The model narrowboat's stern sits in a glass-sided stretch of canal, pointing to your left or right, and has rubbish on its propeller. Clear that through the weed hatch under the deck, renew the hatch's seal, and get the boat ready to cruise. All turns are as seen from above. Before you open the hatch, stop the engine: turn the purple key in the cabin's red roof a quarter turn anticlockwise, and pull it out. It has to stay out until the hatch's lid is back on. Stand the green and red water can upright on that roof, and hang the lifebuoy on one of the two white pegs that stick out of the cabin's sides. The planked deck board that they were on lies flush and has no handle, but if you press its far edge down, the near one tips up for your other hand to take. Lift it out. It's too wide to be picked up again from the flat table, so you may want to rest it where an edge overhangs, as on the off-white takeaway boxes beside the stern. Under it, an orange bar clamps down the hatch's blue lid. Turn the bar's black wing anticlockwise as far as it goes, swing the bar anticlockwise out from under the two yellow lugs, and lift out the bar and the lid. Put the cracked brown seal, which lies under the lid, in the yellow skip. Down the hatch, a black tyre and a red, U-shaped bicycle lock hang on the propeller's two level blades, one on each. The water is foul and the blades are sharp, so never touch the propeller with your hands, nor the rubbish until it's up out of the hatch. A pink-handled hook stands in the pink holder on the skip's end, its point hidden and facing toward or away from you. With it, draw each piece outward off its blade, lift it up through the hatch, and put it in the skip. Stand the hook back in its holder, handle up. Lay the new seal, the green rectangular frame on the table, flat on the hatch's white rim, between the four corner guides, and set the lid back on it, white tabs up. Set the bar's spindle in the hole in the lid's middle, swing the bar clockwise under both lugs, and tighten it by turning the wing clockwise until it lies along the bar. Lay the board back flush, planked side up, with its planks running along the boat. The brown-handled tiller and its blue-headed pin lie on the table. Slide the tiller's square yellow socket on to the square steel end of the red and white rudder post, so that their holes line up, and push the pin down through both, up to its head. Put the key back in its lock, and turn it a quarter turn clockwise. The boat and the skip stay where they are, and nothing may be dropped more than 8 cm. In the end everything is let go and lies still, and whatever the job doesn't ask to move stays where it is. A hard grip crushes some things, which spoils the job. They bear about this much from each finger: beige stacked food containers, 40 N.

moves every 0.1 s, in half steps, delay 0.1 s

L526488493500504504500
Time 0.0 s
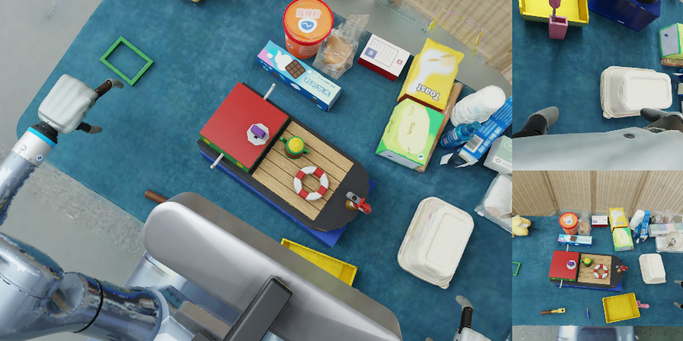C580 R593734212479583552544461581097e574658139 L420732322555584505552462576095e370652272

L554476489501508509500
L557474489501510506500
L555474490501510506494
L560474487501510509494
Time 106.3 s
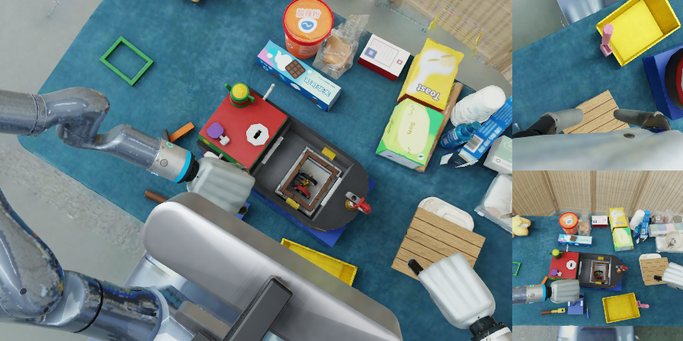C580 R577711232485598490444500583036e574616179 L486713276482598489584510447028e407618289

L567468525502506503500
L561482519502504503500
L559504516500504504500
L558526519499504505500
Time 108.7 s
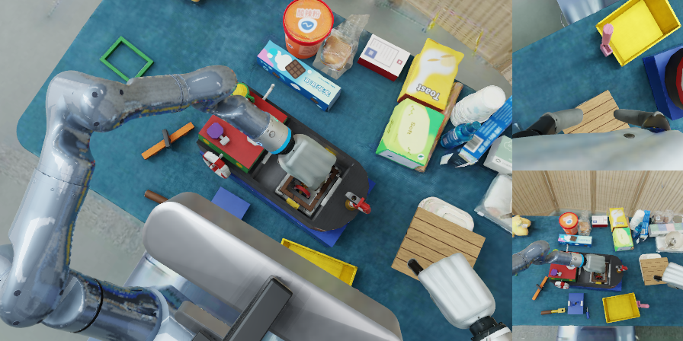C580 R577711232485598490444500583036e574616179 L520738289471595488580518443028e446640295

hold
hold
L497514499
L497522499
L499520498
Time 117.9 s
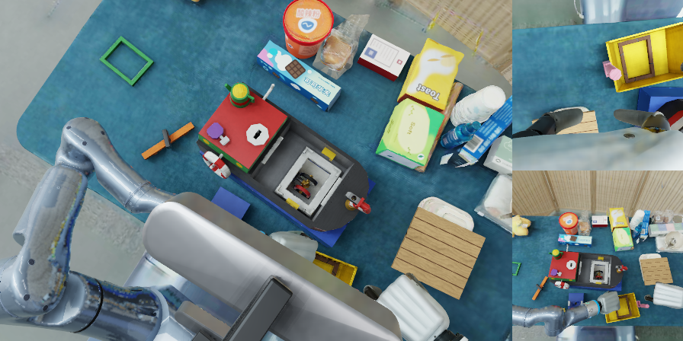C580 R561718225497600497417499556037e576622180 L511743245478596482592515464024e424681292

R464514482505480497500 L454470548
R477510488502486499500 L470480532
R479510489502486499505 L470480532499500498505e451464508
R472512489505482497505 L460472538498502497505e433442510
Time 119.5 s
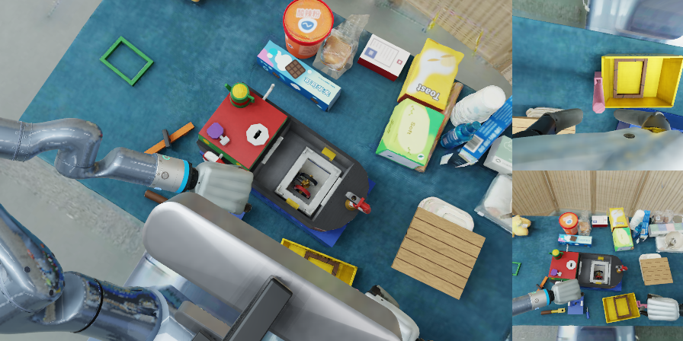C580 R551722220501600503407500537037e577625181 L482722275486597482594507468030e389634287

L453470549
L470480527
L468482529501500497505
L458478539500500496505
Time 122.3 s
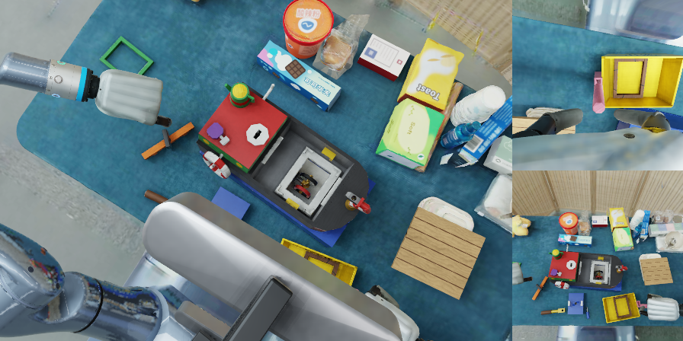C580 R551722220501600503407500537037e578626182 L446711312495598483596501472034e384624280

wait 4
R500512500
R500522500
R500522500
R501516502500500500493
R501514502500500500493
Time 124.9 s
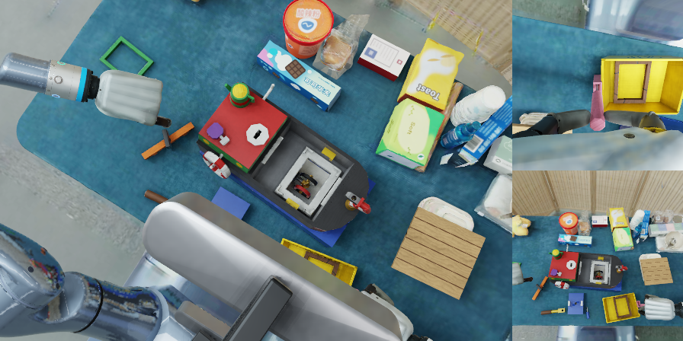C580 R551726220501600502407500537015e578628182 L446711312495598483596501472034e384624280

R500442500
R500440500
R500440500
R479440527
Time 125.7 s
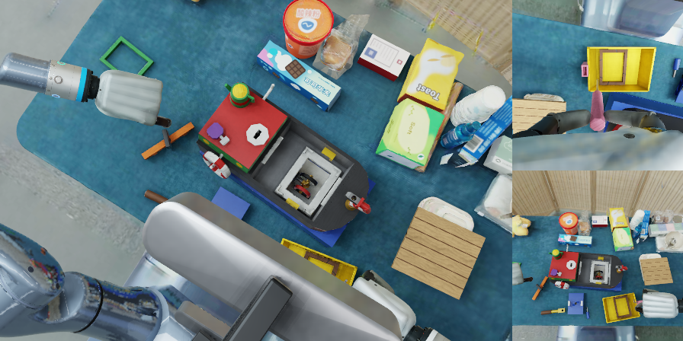C580 R544706228501600502407500536015e570610181 L446711312495598483596501472035e384624280

R489490516
R491492512
R492492510
R490492511
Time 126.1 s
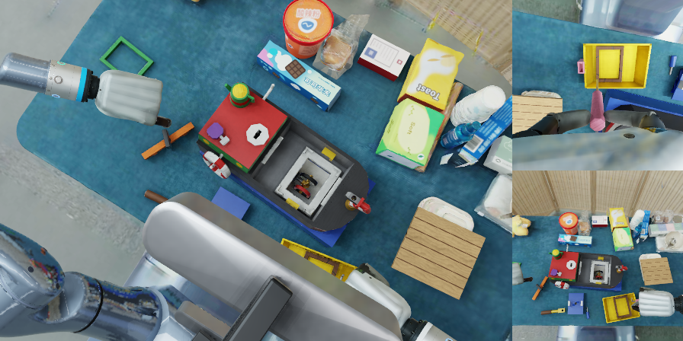C580 R542705230501600502407500536015e568609181 L446711312495598483596501472035e384624280

R491492512
R493492509
R496496505
R499498503
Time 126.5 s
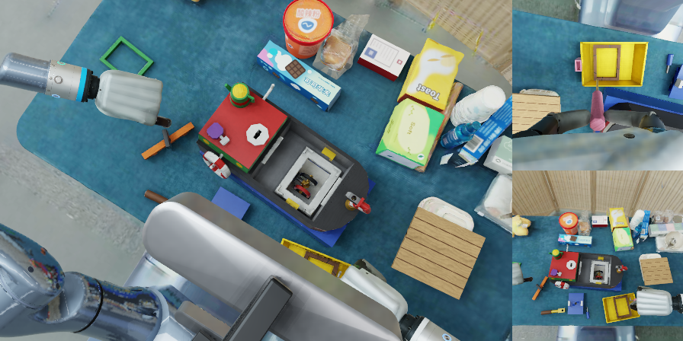C580 R541704232501600502407500536015e568608181 L446711312495598483596501472035e384624280

hold
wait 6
R491474517498502501490
R487450533498504501490
R481434558500506500490
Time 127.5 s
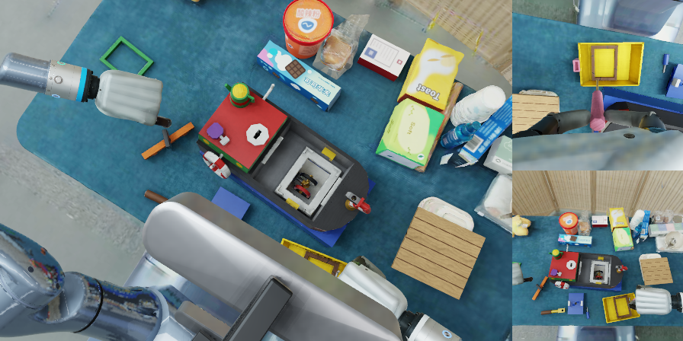C580 R539698235499600501407499538015e565606181 L446711312495598483596501472035e384624280

R476430573497506499490
R475446575499504498490
R480466571502504499490
R478478565498506501490
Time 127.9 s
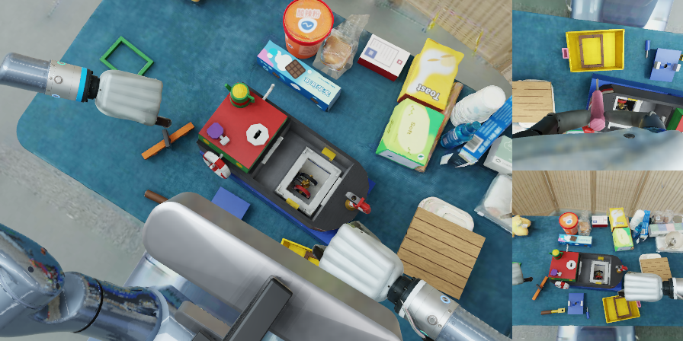C580 R534688249498600498409499542015e560600183 L446711312495598483596501472035e384624280

R487488540
R486498543
R480504556497504499490
R473502568497504502490
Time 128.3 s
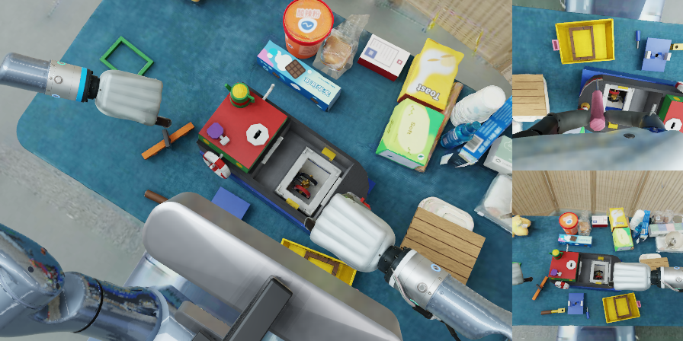C580 R530686260497600497411499545015e558601188 L446711312495598483596501472035e384624280

R485502542
R485506542499502498490
R480510556497504499490
R474510569498504501490
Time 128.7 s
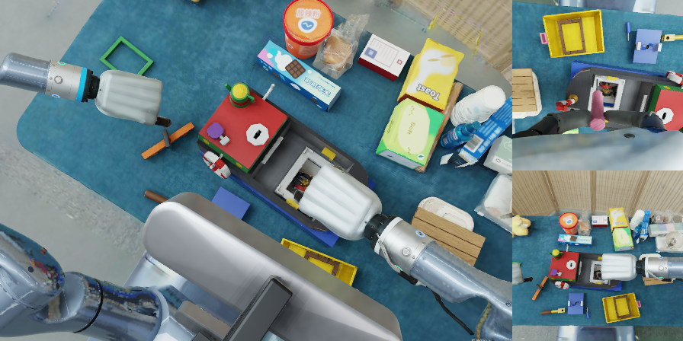C580 R526687272496600495412499547015e557604196 L446711312495598483596501472035e384624280

R484508543
R486522534498502501490
R487534540
R486536539497504499490
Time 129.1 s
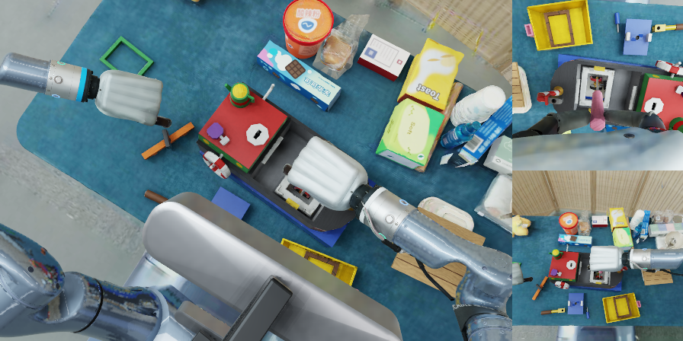C580 R523690279495600495412498548015e555607202 L446711312495598483596501472035e384624280

R489526528
R495524515
R500526504
R504526500
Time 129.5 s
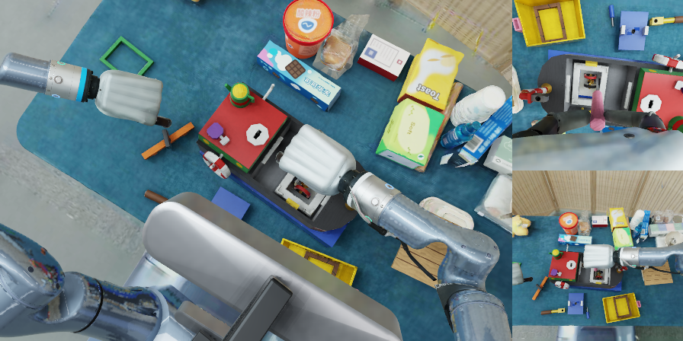C580 R521695283495600494413499549015e555611207 L446711312495598483596501472035e384624280

R504522500
R503518501
R504518500
R504516500
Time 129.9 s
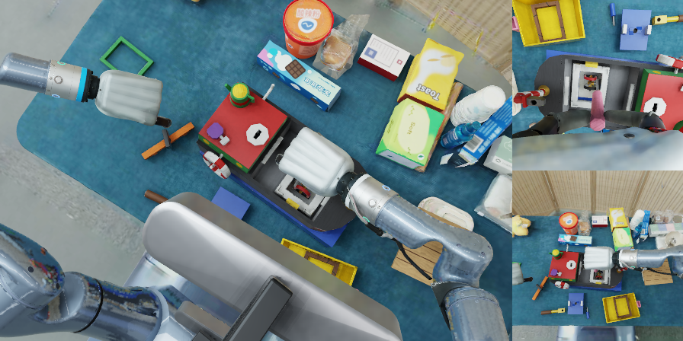C580 R521699283495600494413499549015e556613208 L446711312495598483596501472035e384624280

R504516500
R503512501
R503508501
R503504501
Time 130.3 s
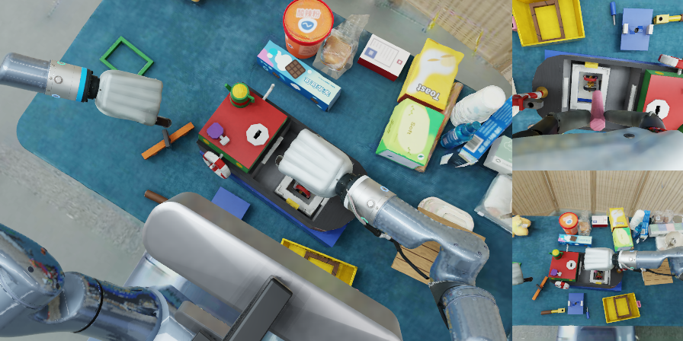C580 R521701283495600494413499549015e557614208 L446711312495598483596501472035e384624280

R504502500
R504502500
R504502500
R504502500
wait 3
R497528499
R493556500
R487570498
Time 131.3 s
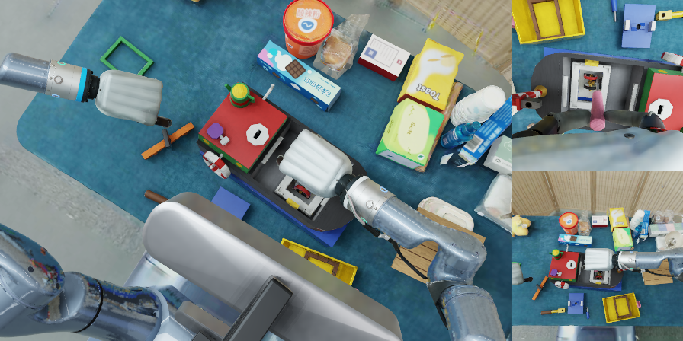C580 R521706283496600495413500549015e558618210 L446711312495598483596501472035e384624280

R487568498
R491564496
R491560493
R498548492
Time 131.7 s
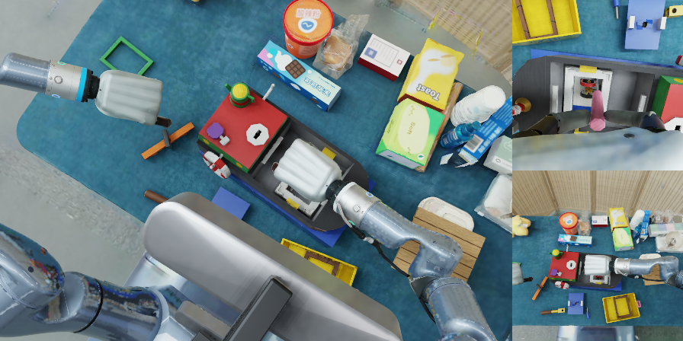C580 R520719283496600494413500549015e560626213 L446711312495598483596501472035e384624280

R505538490
R516522488
R521512485
R525506494
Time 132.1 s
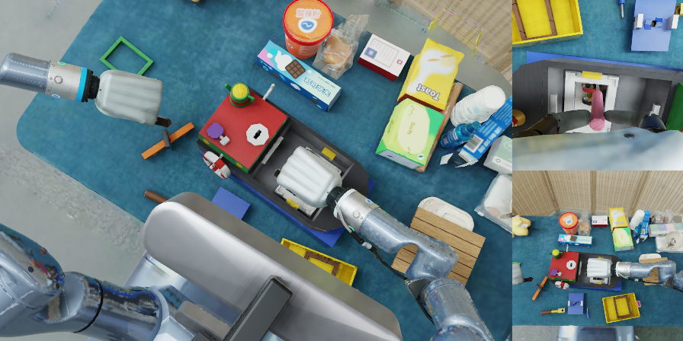C580 R522725280495600494413499549015e562631213 L446711312495598483596501472035e384624280

R522502505
R515498502
R514498492502498499490
R517494497
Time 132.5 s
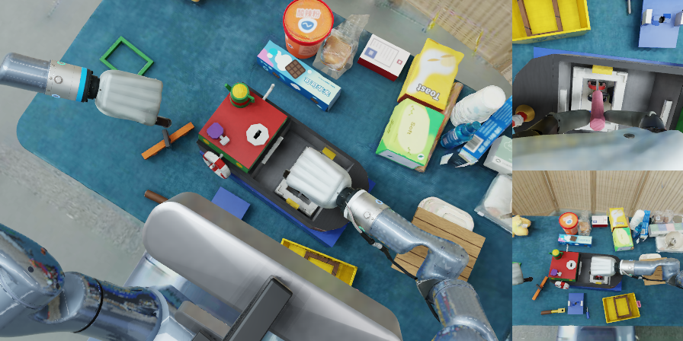C580 R527725280496600494413499549015e563632212 L446711312495598483596501472035e384624280

R514490503503500498490
R508484505
R501478502
R496474500
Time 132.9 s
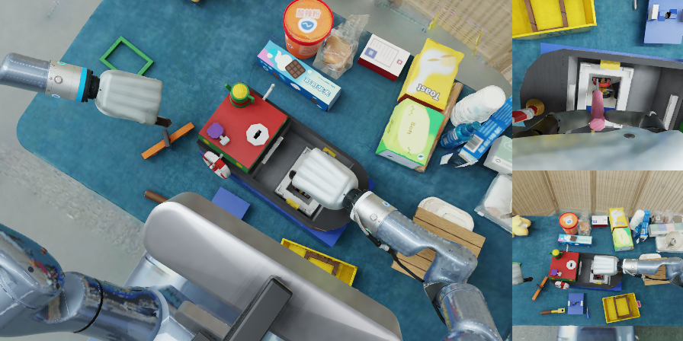C580 R529722281497600496413500549015e563630211 L446711312495598483596501472035e384624280

R493476500
R487482501497498502490
R482486501
R480492498497498502490
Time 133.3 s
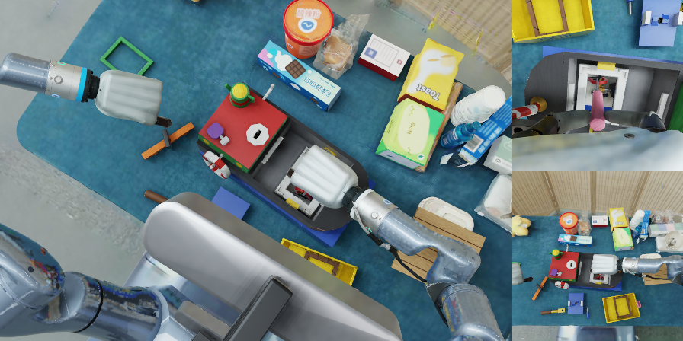C580 R526719281496600494413500549015e562627211 L446711312495598483596501472035e384624280

R481496495495500503490
R487484498
R494472501
R499466503
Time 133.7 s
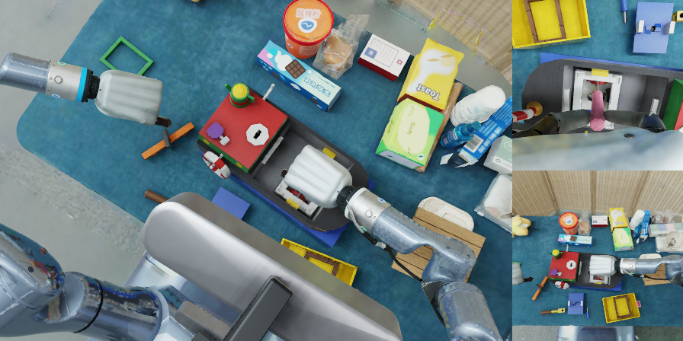C580 R524716280495600492413499549015e561624211 L446711312495598483596501472035e384624280

R501466502
R501464502
R498464501
R498460501
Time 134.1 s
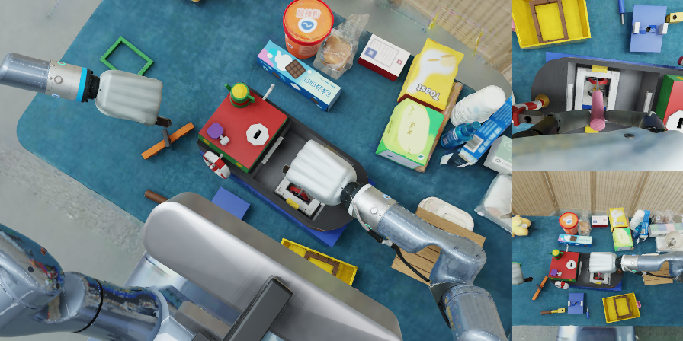C580 R524709280495600492413500549015e560619209 L446711312495598483596501472035e384624280

R498454501
R498444501503500498490
R499438498
R498422497505500497490
